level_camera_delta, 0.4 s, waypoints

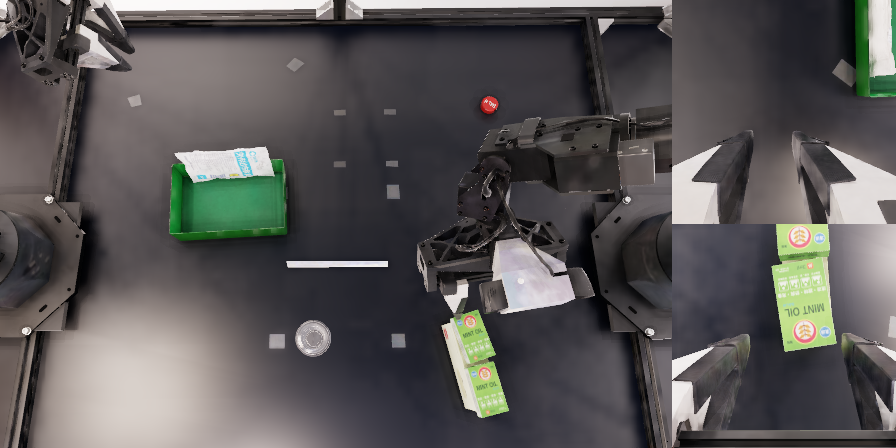R 170 586 62, 10 81 -57, -99 1 -16, 52. L -268 520 366, 43 90 -1, 0 -1 -100, 21. Camera 693, -1 96 27, 100 1 0

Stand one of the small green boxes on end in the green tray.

R496497495500495501500 L500499501500500500501
